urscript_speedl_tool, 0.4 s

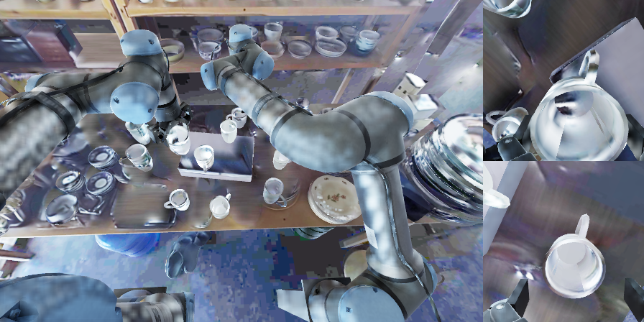R 6 637 696, 0 100 0, -42 0 91, 87. L -203 533 426, -1 100 1, 64 0 77, 82. Camera 763, 2 85 53, 100 -2 0

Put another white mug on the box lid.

speedl(in_tool([0.001, 0.001, 0.026, 0.00, 0.00, 0.00]), a=5) # right
rq_move(0) # right
speedl(in_tool([0.001, 0.002, 0.044, 0.00, 0.00, 0.00]), a=5) # left
rq_move(134) # left
